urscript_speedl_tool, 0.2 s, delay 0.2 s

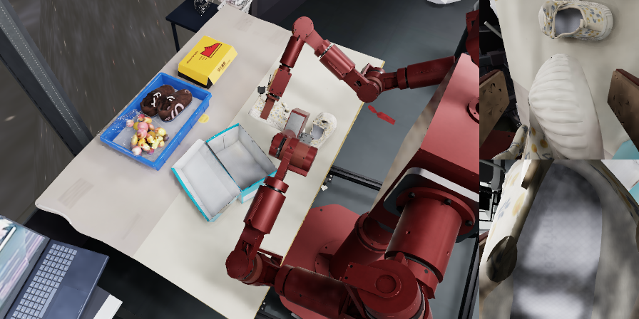R 73 864 705, -40 64 -65, 2 72 70, 58. L 177 873 648, 33 68 66, -34 74 -59, 62. Camera 1062, 0 85 53, 100 1 0

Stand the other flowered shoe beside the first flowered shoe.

speedl(in_tool([0.000, 0.000, 0.000, 0.00, 0.00, 0.00]), a=5) # right
rq_move(195) # right
speedl(in_tool([-0.063, -0.010, -0.203, -0.44, 0.04, 0.00]), a=5) # left
rq_move(41) # left
